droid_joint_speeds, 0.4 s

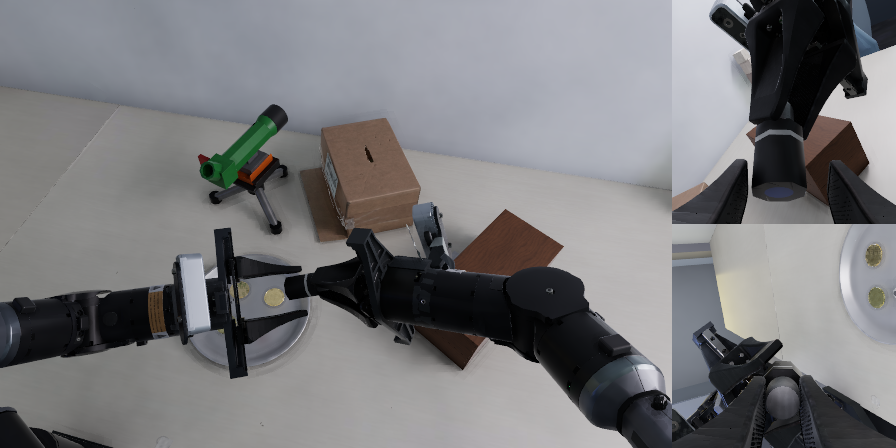R joints 20 83 -51 81 49 -12, 241 5 249, 13 90 -41, -12 -39 -91, 18. L joints -25 77 -20 49 -57 0, 230 45 228, 46 -89 -9, -80 -36 -48, 43. Camera 1 -67 688, 58 15 -80, 25 -97 0

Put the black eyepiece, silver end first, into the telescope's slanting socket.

[0.00, 0.00, 0.00, 0.00, 0.00, 0.00, 0.89, -0.03, 0.02, -0.02, -0.03, 0.01, 0.02, 0.58]
